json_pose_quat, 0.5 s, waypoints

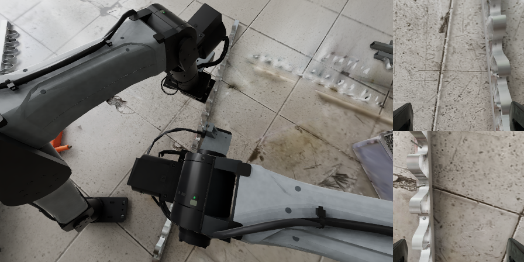R 115 -28 131, 26 -7 -96, -31 -95 -2, 77. L 340 8 125, 23 -7 -97, -43 -90 -4, 77. Camera 79 -11 547, 30 1 -95, 0 -100 -1
{"right": {"position": [0.115, -0.028, 0.131], "rotation": [0.012, 0.979, -0.155, 0.135], "gripper": 0.077}, "left": {"position": [0.340, 0.008, 0.125], "rotation": [0.010, 0.967, -0.223, 0.123], "gripper": 0.077}}

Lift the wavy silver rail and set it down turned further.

{"right": {"position": [0.276, -0.121, 0.133], "rotation": [0.011, 0.991, -0.092, 0.097], "gripper": 0.078}, "left": {"position": [0.244, 0.067, 0.158], "rotation": [0.030, 0.955, -0.274, 0.110], "gripper": 0.078}}
